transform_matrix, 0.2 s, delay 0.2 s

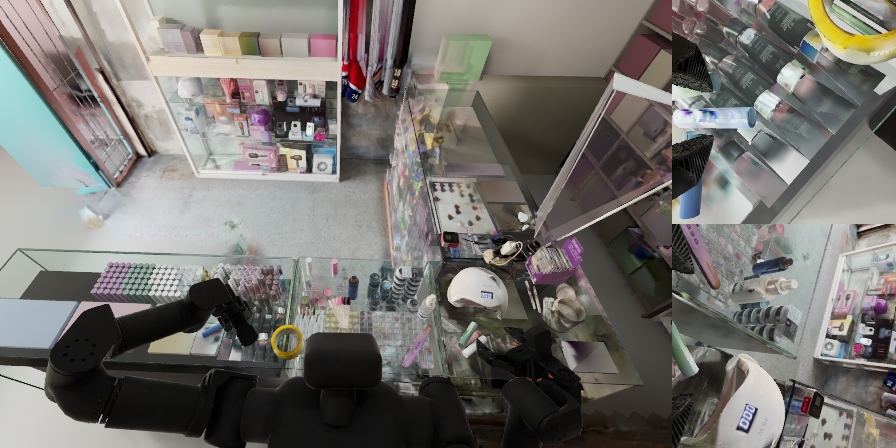R 267 -444 177, 76 29 -59, 37 -93 3, 95. L 310 348 72, 15 12 -98, -64 77 0, 39. Camera -108 -3 1114, 64 3 -77, 4 -100 0
right matrix: 0.535 0.373 0.758 0.267 0.242 -0.927 0.285 -0.444 0.810 0.031 -0.586 0.177; gripper: 0.095
left matrix: -0.752 -0.641 0.151 0.310 -0.629 0.767 0.124 0.348 -0.195 -0.002 -0.981 0.072; gripper: 0.039

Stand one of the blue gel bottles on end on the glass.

left matrix: -0.746 -0.648 0.152 0.308 -0.634 0.762 0.133 0.348 -0.202 0.003 -0.979 0.067; gripper: 0.040
